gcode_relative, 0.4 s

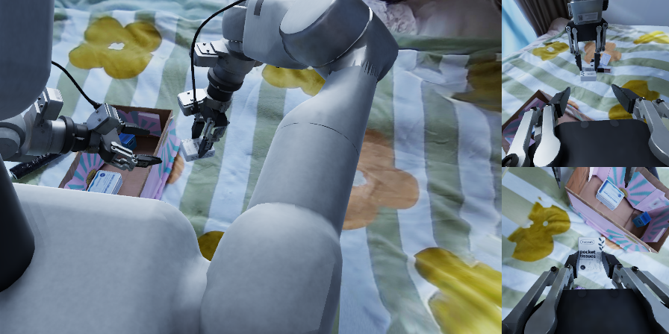R 565 -11 183, -15 32 -94, 85 52 5, 41. L 516 68 222, 46 -70 -54, -85 -52 -5, 76. Camera -184 -224 1006, 65 9 -75, 14 -99 1

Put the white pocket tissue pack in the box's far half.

T1 G91 G1 X0.6 Y0.6 Z0.9 A0.0 B-0.1 C0.1 S25.1
T2 G91 G1 X19.9 Y-28.0 Z-17.5 A2.6 B1.7 C0.3 S76.3
